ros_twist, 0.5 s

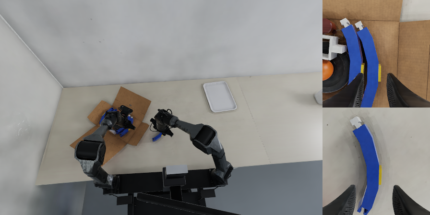R 279 -1 76, 0 1 -100, -67 -74 -1, 44. L 337 218 89, 21 -14 -97, -54 -84 0, 28. Camera -99 27 1070, 49 -3 -87, -7 -100 0

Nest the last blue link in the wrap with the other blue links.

right_twist: {linear: {x: 0.020, y: -0.060, z: 0.039}, angular: {x: 0.04, y: -0.04, z: 0.12}}
right_gripper: {position: 0.045}
left_twist: {linear: {x: 0.002, y: -0.069, z: -0.001}, angular: {x: 0.00, y: 0.04, z: -0.06}}
left_gripper: {position: 0.028}
